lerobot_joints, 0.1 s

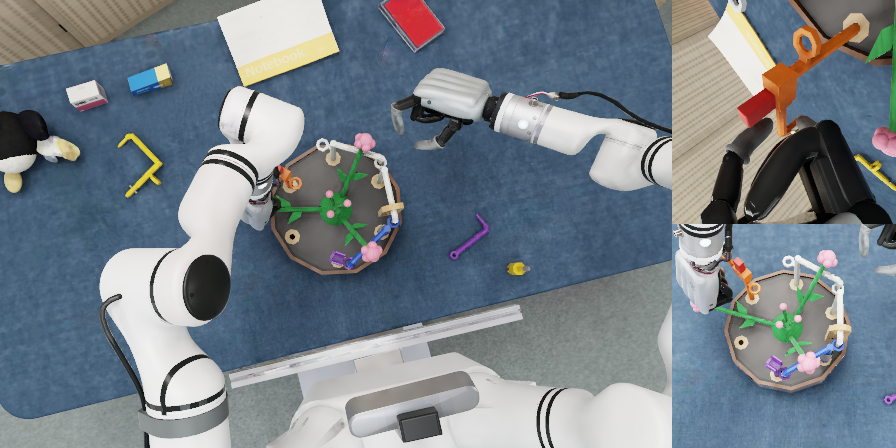R joints 61 -65 -11 -77 -98 55 54, 413 -131 209, -47 70 -54, 80 59 8, 26, tips -21 101 116, -37 125 138, -30 83 79, -44 83 63, -60 81 54. L joints -104 -86 -1 -41 -141 80 21, 434 126 161, 79 -5 -61, -51 49 -71, 23, tips 17 98 119, 42 120 139, 32 81 77, 43 81 61, 56 86 48. Camera 225 42 1008, 10 -2 -99, -24 -97 0
{"right_j1.pos": 60.6, "right_j2.pos": -65.4, "right_j3.pos": -10.9, "right_j4.pos": -76.7, "right_j5.pos": -97.7, "right_j6.pos": 55.2, "right_j7.pos": 53.8, "right_grip.pos": 26, "right_thumb_x.pos": -20.9, "right_thumb_y.pos": 101.0, "right_thumb_z.pos": 116.0, "right_index_x.pos": -37.4, "right_index_y.pos": 124.6, "right_index_z.pos": 138.4, "right_middle_x.pos": -30.5, "right_middle_y.pos": 82.7, "right_middle_z.pos": 79.1, "right_ring_x.pos": -44.2, "right_ring_y.pos": 83.4, "right_ring_z.pos": 63.2, "right_little_x.pos": -60.2, "right_little_y.pos": 81.0, "right_little_z.pos": 54.0, "left_j1.pos": -103.5, "left_j2.pos": -86.4, "left_j3.pos": -0.7, "left_j4.pos": -41.0, "left_j5.pos": -140.7, "left_j6.pos": 80.0, "left_j7.pos": 21.3, "left_grip.pos": 23, "left_thumb_x.pos": 16.6, "left_thumb_y.pos": 98.5, "left_thumb_z.pos": 118.9, "left_index_x.pos": 41.7, "left_index_y.pos": 119.7, "left_index_z.pos": 139.2, "left_middle_x.pos": 31.6, "left_middle_y.pos": 80.5, "left_middle_z.pos": 76.7, "left_ring_x.pos": 42.8, "left_ring_y.pos": 80.7, "left_ring_z.pos": 61.3, "left_little_x.pos": 56.0, "left_little_y.pos": 86.0, "left_little_z.pos": 48.3}

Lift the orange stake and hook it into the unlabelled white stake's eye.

{"right_j1.pos": 60.6, "right_j2.pos": -65.4, "right_j3.pos": -10.9, "right_j4.pos": -76.7, "right_j5.pos": -97.7, "right_j6.pos": 55.2, "right_j7.pos": 53.8, "right_grip.pos": 33, "right_thumb_x.pos": -20.7, "right_thumb_y.pos": 101.3, "right_thumb_z.pos": 115.4, "right_index_x.pos": -37.3, "right_index_y.pos": 123.7, "right_index_z.pos": 138.1, "right_middle_x.pos": -30.5, "right_middle_y.pos": 82.7, "right_middle_z.pos": 79.1, "right_ring_x.pos": -44.2, "right_ring_y.pos": 83.4, "right_ring_z.pos": 63.2, "right_little_x.pos": -60.2, "right_little_y.pos": 81.0, "right_little_z.pos": 54.0, "left_j1.pos": -103.6, "left_j2.pos": -88.3, "left_j3.pos": -0.8, "left_j4.pos": -38.0, "left_j5.pos": -140.8, "left_j6.pos": 81.1, "left_j7.pos": 22.2, "left_grip.pos": 21, "left_thumb_x.pos": 16.6, "left_thumb_y.pos": 98.5, "left_thumb_z.pos": 118.8, "left_index_x.pos": 41.7, "left_index_y.pos": 119.7, "left_index_z.pos": 139.2, "left_middle_x.pos": 31.6, "left_middle_y.pos": 80.5, "left_middle_z.pos": 76.7, "left_ring_x.pos": 42.8, "left_ring_y.pos": 80.7, "left_ring_z.pos": 61.3, "left_little_x.pos": 56.0, "left_little_y.pos": 86.0, "left_little_z.pos": 48.3}
